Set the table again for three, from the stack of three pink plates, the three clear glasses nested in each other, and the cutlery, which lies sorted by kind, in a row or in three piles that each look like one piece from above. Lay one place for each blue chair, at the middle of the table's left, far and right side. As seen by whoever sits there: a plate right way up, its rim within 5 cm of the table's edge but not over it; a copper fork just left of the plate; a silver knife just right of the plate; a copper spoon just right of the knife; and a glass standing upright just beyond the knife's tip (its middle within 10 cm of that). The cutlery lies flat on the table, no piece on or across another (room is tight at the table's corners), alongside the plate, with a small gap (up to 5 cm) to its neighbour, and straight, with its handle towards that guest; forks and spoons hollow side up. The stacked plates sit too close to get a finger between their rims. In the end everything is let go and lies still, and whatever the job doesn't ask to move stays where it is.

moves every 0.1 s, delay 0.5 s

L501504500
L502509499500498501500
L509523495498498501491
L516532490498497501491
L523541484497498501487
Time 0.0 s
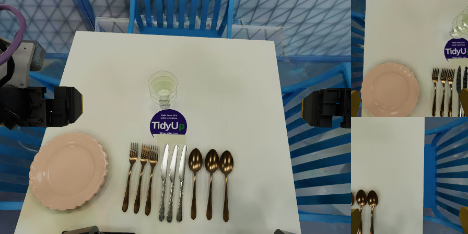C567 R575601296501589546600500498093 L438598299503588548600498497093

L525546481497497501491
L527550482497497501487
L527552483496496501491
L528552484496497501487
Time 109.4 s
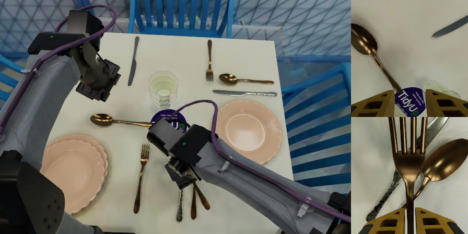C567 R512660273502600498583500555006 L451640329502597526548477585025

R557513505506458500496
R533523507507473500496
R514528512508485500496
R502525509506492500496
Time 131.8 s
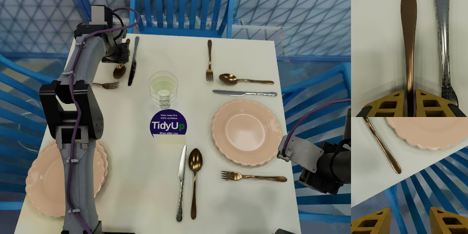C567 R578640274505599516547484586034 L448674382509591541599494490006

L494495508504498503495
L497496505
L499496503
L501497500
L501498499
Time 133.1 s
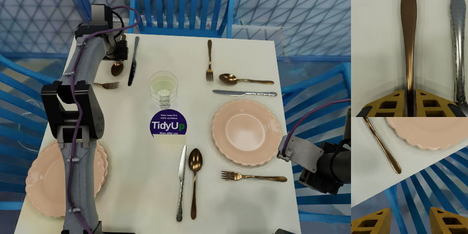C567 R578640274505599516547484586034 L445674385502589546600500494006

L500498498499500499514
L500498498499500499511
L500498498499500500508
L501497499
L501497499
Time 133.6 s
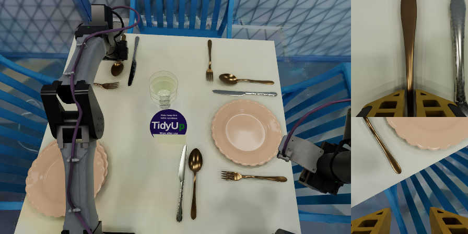C567 R578640274505599516547484586034 L445674385502589546600500494006

L500497500
L500490497499500500500
L500483493499500500500
L500467489499501500511
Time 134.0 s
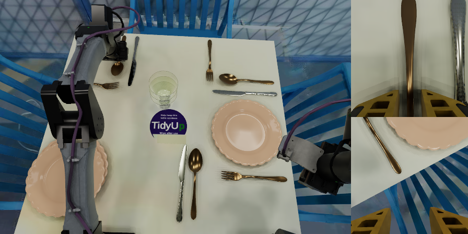C567 R578640274505599516547484586034 L445674385502589546600500494016

L500450487500502500511
L504434482501509501512
L508426480503515502506
L517425471503528505506
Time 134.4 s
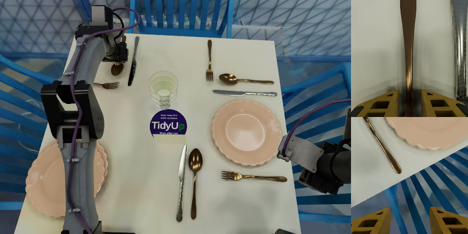C567 R578640274505599516547484586034 L445675383502590543600500494016

L525430461501539507500
L533441448498551512500
L542451440496560516500
L549464436495565520500
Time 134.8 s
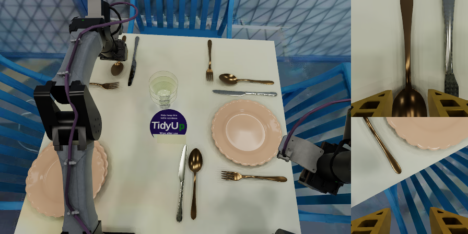C567 R578640274505599516547484586034 L446665379503592540600500492031

L550471436495567522500
L548478438497566524500
L545482440499565524500
L542491442501563525500
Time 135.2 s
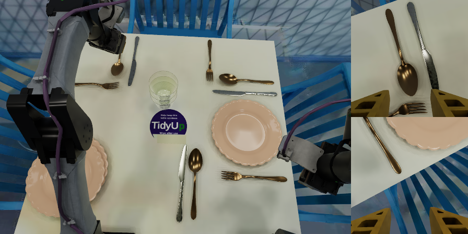C567 R578640274505599516547484586034 L450642370509591541592508461035

L539496444503562524500
L533506451502554521500
L529511459502546517500
L519512473502531512500
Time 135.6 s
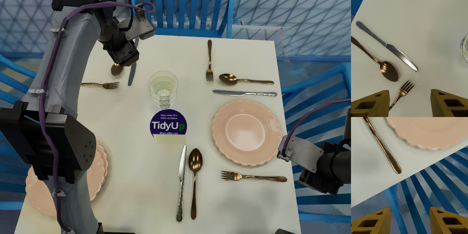C567 R578640274505599516547484586034 L467632352514594530548520415035

L512510482501521508500
L505503493502512504500
L501498498503507503500
L500496500504505502500
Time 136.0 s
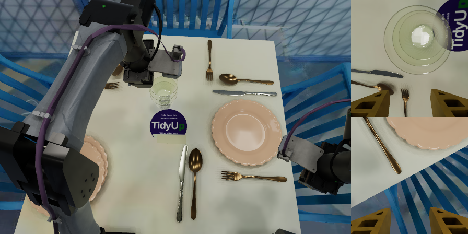C567 R578640274505599516547484586034 L481632334511597521489522403035

L500496499503504502500
L501496499503504501500
L501496499503504501500
L501497499502503501500
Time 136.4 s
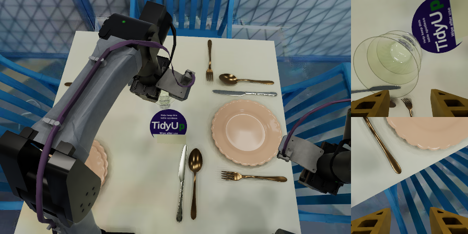C567 R578640274505599516547484586034 L486636327508598516469518407035

L502498500
hold
hold
hold
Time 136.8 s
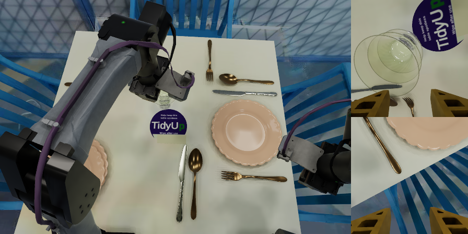C567 R578640274505599516547484586034 L485636327507598518467519407035

hold
L502505503502500499500
L504510505504500499500
L504521503503500499495
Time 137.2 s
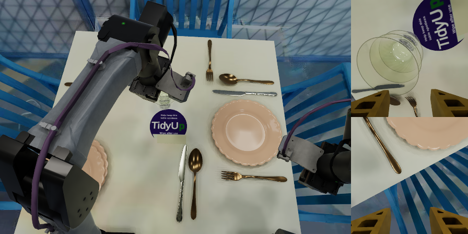C567 R578640274505599516547484586034 L486635327507598519465520409035

L505526503502500499495
L503524502501500499494
L501520501500499500500
L501511501
L501506501
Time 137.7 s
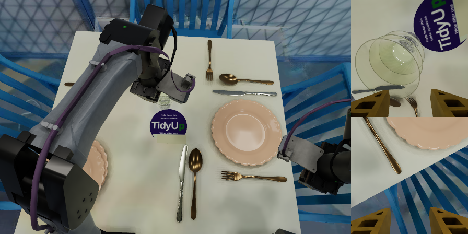C567 R578640274505599516547484586034 L486638327507598520465521409035

L501503501
L500503500
L500504499
L500504499
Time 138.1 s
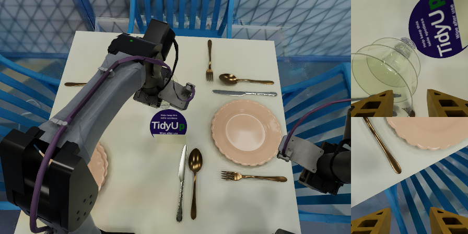C567 R578640274505599516547484586034 L486645327507598519464520409028

L500504499
L500503499
L500503499
L500502499
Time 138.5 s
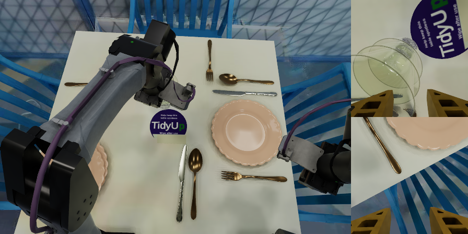C567 R578640274505599516547484586034 L487646327507598520464521409028

L500502500
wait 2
L500501500499500500472
L500501500499500500472
L500501500499500500492
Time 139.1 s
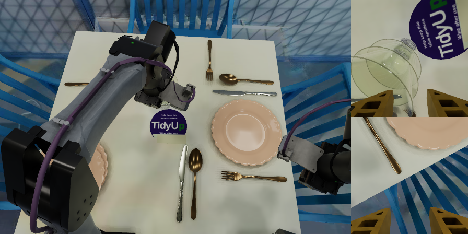C567 R578640274505599516547484586034 L487646327507598520464521409028

L499502500
hold
hold
hold
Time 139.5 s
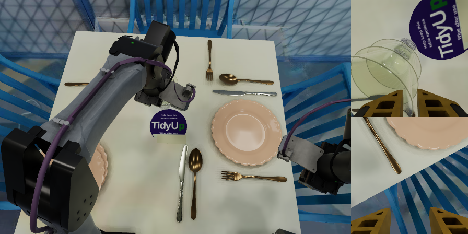C567 R578640274505599516547484586034 L487646327507598520465521409007

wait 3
L498495496497500501496
L496489492496500502496
L496477491495500502496
L496466491496500501496
L497459493
L496459493
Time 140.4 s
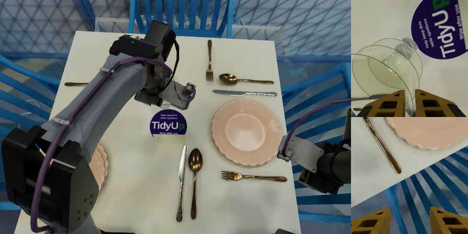C567 R578640274505599516547484586034 L487646327507598520465521409005

L499460498500500500496
L501460502502499499496
L506456514509498496496
L512452524516497493496
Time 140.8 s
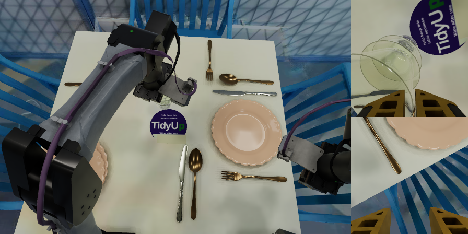C567 R578640274505599516547484586034 L487639327506598517465518408005

L523448536524494488496
L533445545529492485496
L549475535523491485496
L562504526516491486496
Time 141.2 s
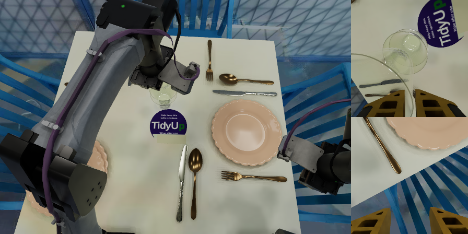C567 R578640274505599516547484586034 L488626329507598520465521409005

L556536505503492492496
L545550492496494497496
L530552490493494501496
L522551490493494503496
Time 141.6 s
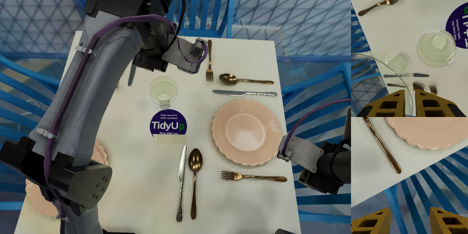C567 R578640274505599516547484586034 L493613337514592537472540413005

L518546492494494503496
L517544491495495503496
L516540494497497502496
L515538497499498501496
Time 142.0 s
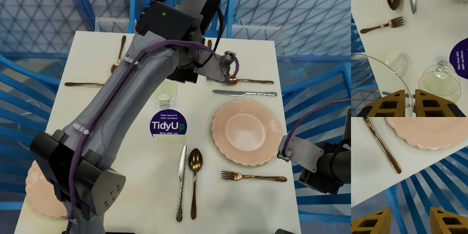C567 R578640274505599516547484586034 L509627334515593534476537410005

L512535503
L511533507504499498496
L507528506504499499496
L504525504503499499496
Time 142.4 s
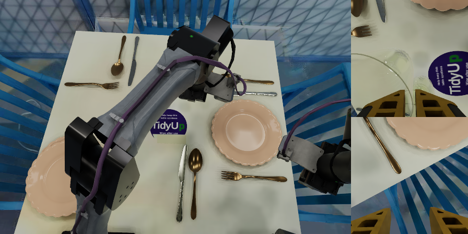C567 R578640274505599516547484586034 L513644328507597522477523405005

L504514504504499499496
L505507504504500499496
L505503505504500498496
L504503503503500499496
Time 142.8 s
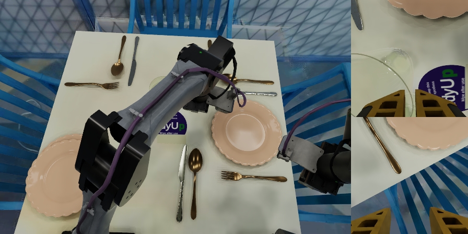C567 R578640274505599516547484586034 L515656326504598517477517404005

L504503503503500499496
L503503503503500499496
L503503502
L501502501
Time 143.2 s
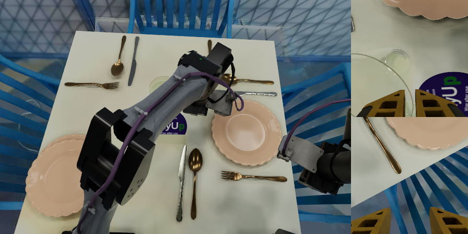C567 R578640274505599516547484586034 L515661326503598517478517404005

L500502499
L500502499
L500502498
L499501498
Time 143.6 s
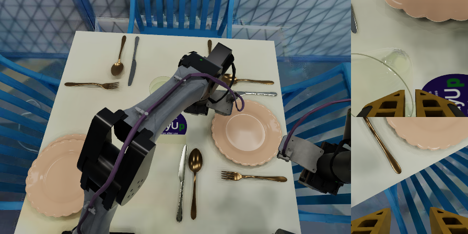C567 R578640274505599516547484586034 L516661327504598519478519405005

L499501498
L499501498
L499501498
L499501498
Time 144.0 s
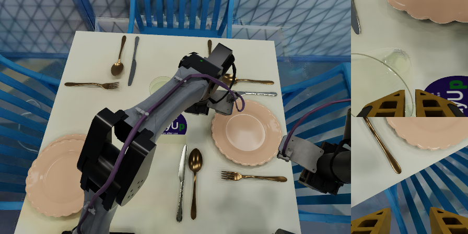C567 R578640274505599516547484586034 L516661327504598520478521405005

L499501498
L499501498499500500520
L499501498499500500520
L499500498499500500514
L501496501
L501496501
L501496501
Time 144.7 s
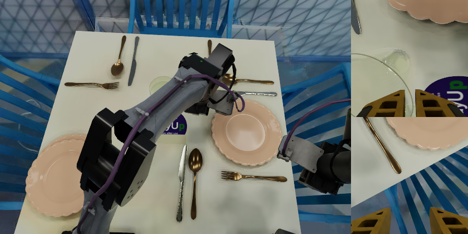C567 R578640274505599516547484586034 L516661327504598521478521405007

L497489496499500501500
L494482491497499503500
L493463490498496502508
L492447488499493501508
L475444493501479499510
L456445498503465499506
L442455503503458499505
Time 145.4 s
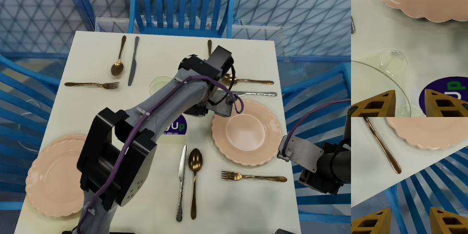C567 R578640274505599516547484586034 L515662326503598519478519404024

L434467508504456499500
L444479506502467500500
L458488500500478501500
L477490497500489501500
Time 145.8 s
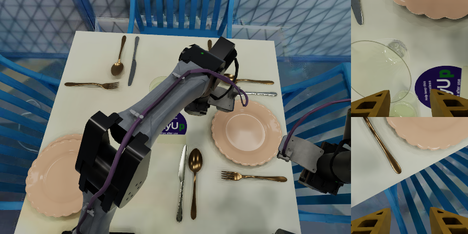C567 R578640274505599516547484586034 L514653325502598518488518402036

L487490494500495501500
L490489494501497501500
L490488494
L490488494
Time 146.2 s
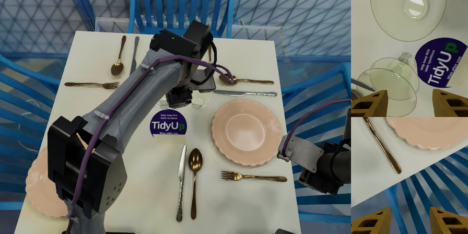C567 R578640274505599516547484586034 L497646329496598520525521405039

L491487495
L493488495
L495492497
L496498498
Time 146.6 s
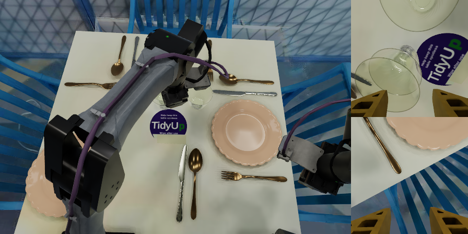C567 R578640274505599516547484586034 L495646329494598519530520407039

L497503499
L498503500
L499502501
hold
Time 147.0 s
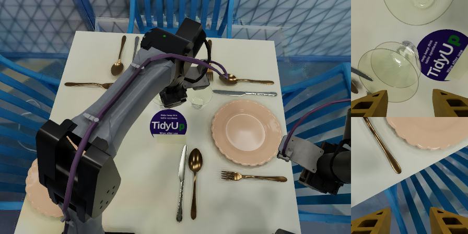C567 R578640274505599516547484586034 L494643328494598521531522407039

hold
hold
hold
hold
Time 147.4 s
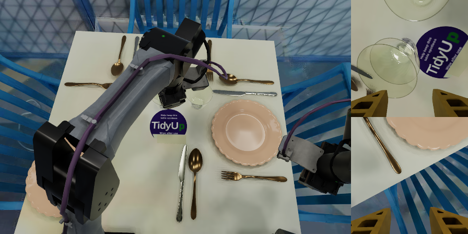C567 R578640274505599516547484586034 L493643327493598520531521407039

hold
L502506503501500499500
L503511506503500498500
L502522505503500498492
L502527507503501498492
L501523507503501498493
L502516508503501498500
L503509508503501498500
L504504507503501498500
L505502507503502498500
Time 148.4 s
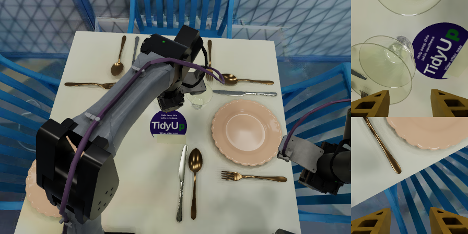C567 R578640274505599516547484586034 L492649325492598517531519407034

L504502506
L504502505
L503502504
L503502504
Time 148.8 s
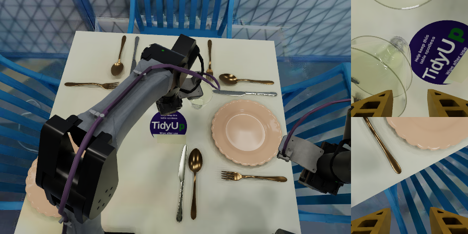C567 R578640274505599516547484586034 L491654325491598517532519407029

L503501503
L502500502
hold
hold
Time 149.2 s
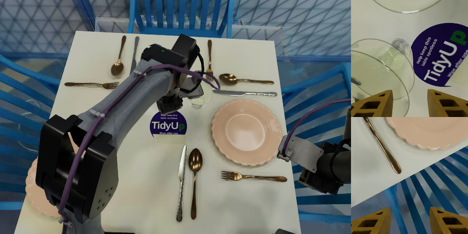C567 R578640274505599516547484586034 L491654326492598518532520407029

hold
hold
L500500499499499500471
L500500499499499500471
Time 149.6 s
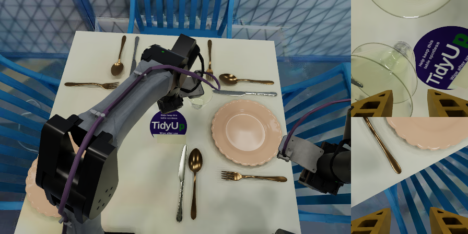C567 R578640274505599516547484586034 L492654327493598520531521407029

L500500499499499501491
hold
hold
hold
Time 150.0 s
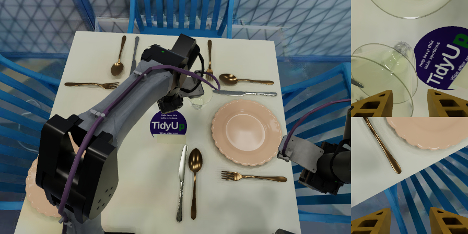C567 R578640274505599516547484586034 L492654327493598520531521407019

L499494496497500501496
L497488492496500502496
L497477493496500502496
L497469493496500502496
L498463495496500502496
L498463495496499502496
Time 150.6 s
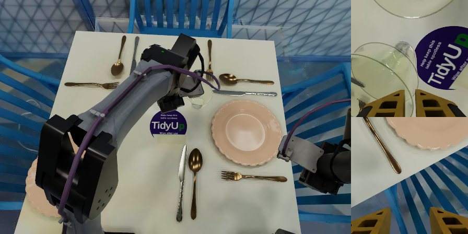C567 R578640274505599516547484586034 L492654327493598521531522407005

L497465494497495501496
L496468493497492501496
L492474483499477499496
L488480473502463498496
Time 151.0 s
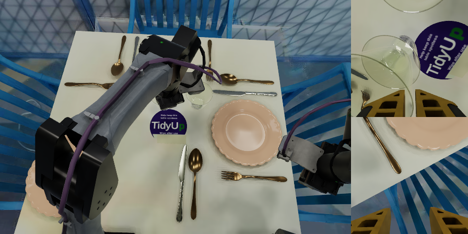C567 R578640274505599516547484586034 L491646327492598519531521407005

L482498455502451497496
L477503443504444497496
L477508437506442497496
L480512442509442497496
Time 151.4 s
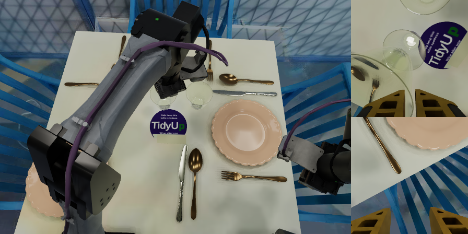C567 R578640274505599516547484586034 L492632327493598520535522409005

L482523451509449497496
L484531458509455498496
L490535471509467498496
L495536482508478498496
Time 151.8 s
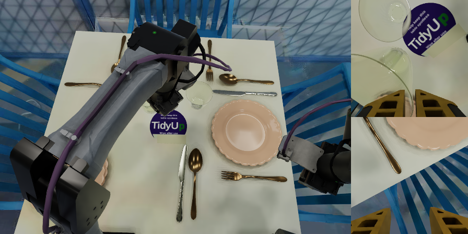C567 R578640274505599516547484586034 L485636312485599509571517432005

L501533495508488498496
L503531501507495498496
L502524501505498499496
L500522498503500501496
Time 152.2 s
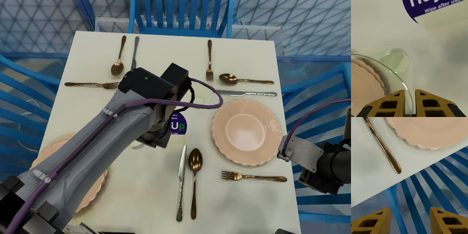C567 R578640274505599516547484586034 L478645293480598501594519472005

L500514497
L500509498
L500505499
L499504498
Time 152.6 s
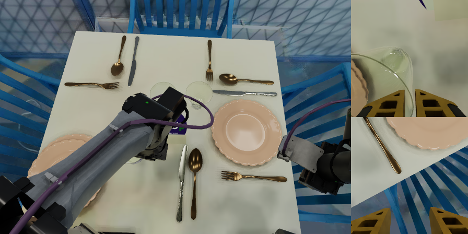C567 R578640274505599516547484586034 L476657288480598500597520485005

L498504497
L498504497
L498503497
L498502499
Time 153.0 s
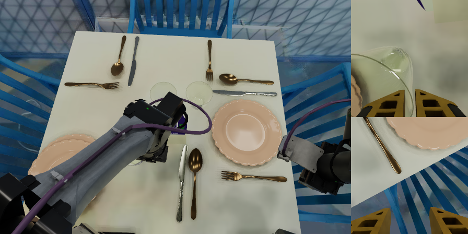C567 R578640274505599516547484586034 L476660288481598502597519486005

L497501501
L497501501
L498501501
hold
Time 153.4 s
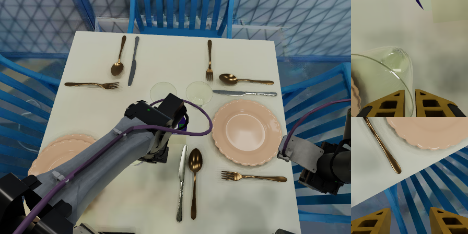C567 R578640274505599516547484586034 L476661287481598502597519486005

hold
hold
hold
hold
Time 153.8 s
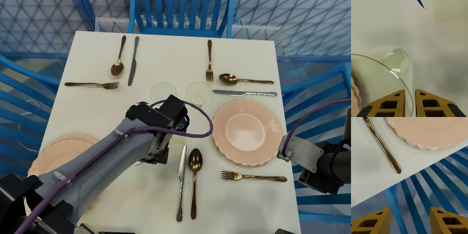C567 R578640274505599516547484586034 L476661287480598503597521486005

hold
L500500500500500500520
L500500500500500500520
L500500500500500499514
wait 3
